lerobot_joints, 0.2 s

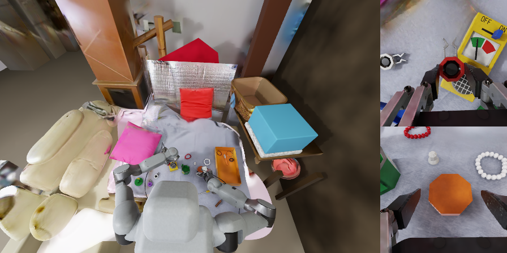R joints -32 37 -42 100 70 -13 29, 506 -151 45, 67 23 -71, 33 -94 0, 87. L joints 2 -62 50 -82 -138 -14 -84, 533 162 86, 17 20 -97, 76 -65 -1, 35. Camera -60 -49 1330, 65 2 -76, 5 -100 2
{"right_j1.pos": -32.3, "right_j2.pos": 37.2, "right_j3.pos": -42.4, "right_j4.pos": 100.4, "right_j5.pos": 69.7, "right_j6.pos": -13.2, "right_j7.pos": 29.5, "right_grip.pos": 86, "left_j1.pos": 2.2, "left_j2.pos": -61.7, "left_j3.pos": 49.5, "left_j4.pos": -81.6, "left_j5.pos": -138.1, "left_j6.pos": -13.9, "left_j7.pos": -84.3, "left_grip.pos": 35}

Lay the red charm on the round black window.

{"right_j1.pos": -32.3, "right_j2.pos": 37.2, "right_j3.pos": -42.4, "right_j4.pos": 100.4, "right_j5.pos": 69.7, "right_j6.pos": -13.2, "right_j7.pos": 29.5, "right_grip.pos": 87, "left_j1.pos": -1.0, "left_j2.pos": -68.6, "left_j3.pos": 52.5, "left_j4.pos": -75.6, "left_j5.pos": -140.9, "left_j6.pos": -26.8, "left_j7.pos": -87.2, "left_grip.pos": 0}
